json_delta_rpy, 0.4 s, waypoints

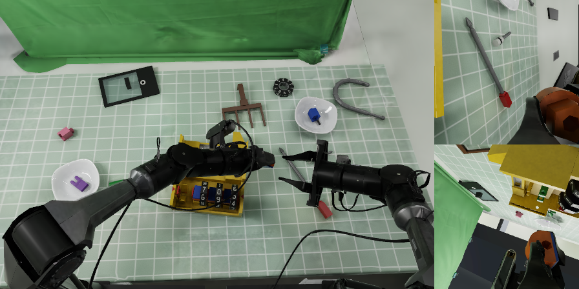R 268 -165 181, 36 78 -51, -91 18 -37, 43. L 288 -108 183, 25 -82 -51, -7 -54 84, 39. Camera -1 -1 860, 44 0 -90, 0 -100 0

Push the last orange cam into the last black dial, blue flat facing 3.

{"right": {"position": {"x": 4.0, "y": 7.5, "z": 12.5}, "rotation": {"roll": 8.2, "pitch": 4.4, "yaw": -2.8}, "grip": 0.44}, "left": {"position": {"x": 0.8, "y": 1.7, "z": 1.9}, "rotation": {"roll": 0.0, "pitch": -0.4, "yaw": 0.3}, "grip": 0.00}}
